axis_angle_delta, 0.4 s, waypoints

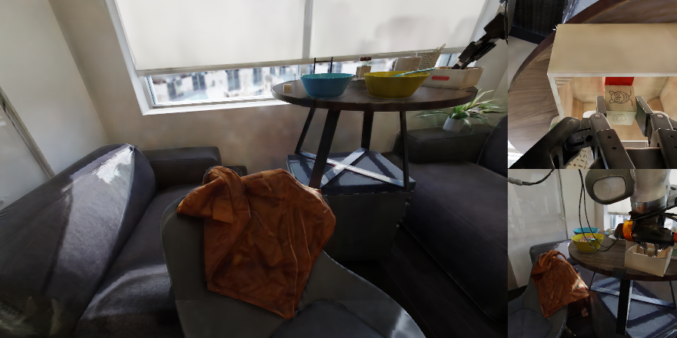R 533 -528 60, 50 -2 -86, 5 100 0, 30. Camera 191 530 144, 77 -42 -49, -50 -86 -5

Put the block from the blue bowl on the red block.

position: 0.1 0.1 -0.1; rotation: 0.26 0.46 0.85 0.6; gripper: 5.6
